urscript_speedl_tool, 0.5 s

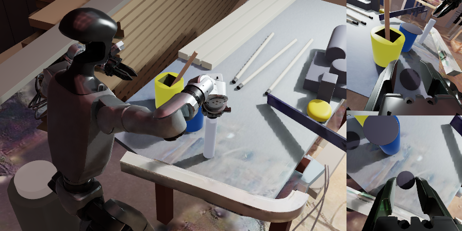R 111 779 918, 3 84 54, 100 -1 -3, 32. L -145 820 1162, 87 30 -39, -31 -29 -91, 38. Camera 957, 0 65 76, 100 0 0

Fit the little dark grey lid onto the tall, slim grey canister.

speedl(in_tool([-0.027, -0.004, 0.025, 0.03, -0.04, 0.02]), a=5) # right
rq_move(173) # right
speedl(in_tool([0.000, 0.000, 0.000, 0.00, 0.00, 0.00]), a=5) # left
rq_move(138) # left
